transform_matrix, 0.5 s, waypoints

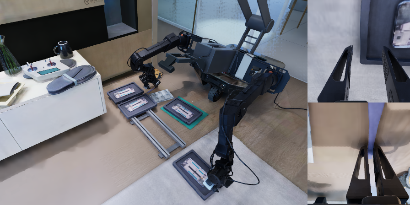R 75 -423 13, -35 -4 -94, 7 -100 1, 7. L 425 454 90, 0 0 -100, -8 -100 0, 33. Camera 964 611 1024, -48 -58 -66, -77 64 0
right matrix: 0.934 0.069 -0.351 0.075 0.061 -0.998 -0.035 -0.423 -0.353 0.012 -0.936 0.013; gripper: 0.007
left matrix: 0.997 -0.075 0.001 0.425 -0.075 -0.997 0.001 0.454 0.001 -0.001 -1.000 0.090; gripper: 0.033

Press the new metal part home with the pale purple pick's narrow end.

right matrix: 0.933 0.068 -0.354 0.074 0.064 -0.998 -0.021 -0.417 -0.354 -0.004 -0.935 0.034; gripper: 0.000
left matrix: 0.997 -0.075 0.001 0.424 -0.075 -0.997 0.001 0.454 0.001 -0.001 -1.000 0.090; gripper: 0.034
